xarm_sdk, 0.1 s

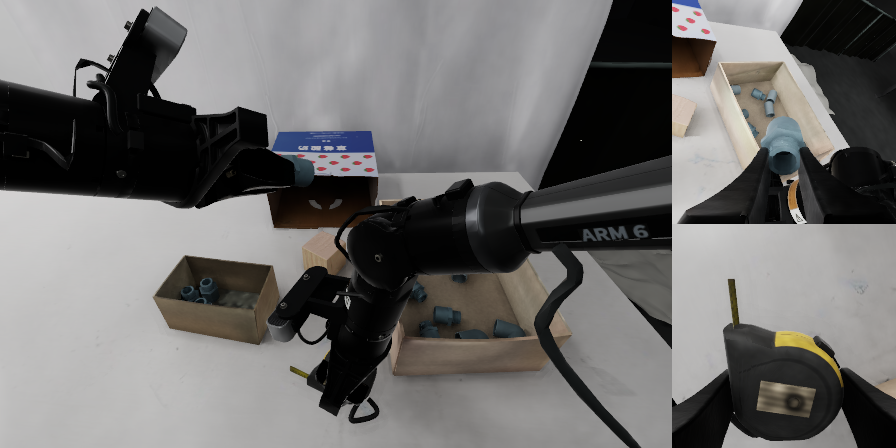R 185 -39 71, 2 16 -99, 91 -42 -5, 68. L 229 32 325, 55 -69 -48, -44 -72 54, 18. Camera -33 -29 482, 77 1 -63, 1 -100 -1
right.set_servo_cartesian([185.3, -38.8, 71.1, -177.4, -8.8, 64.8])
right.set_gripper_position(577)
left.set_servo_cartesian([229.3, 32.2, 324.6, 131.7, -44.1, 6.9])
left.set_gripper_position(155)

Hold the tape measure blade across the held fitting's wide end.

right.set_servo_cartesian([189.1, -25.0, 26.9, -179.8, -4.2, 69.2])
right.set_gripper_position(226)
left.set_servo_cartesian([229.3, 32.2, 324.4, 131.7, -44.1, 6.9])
left.set_gripper_position(0)
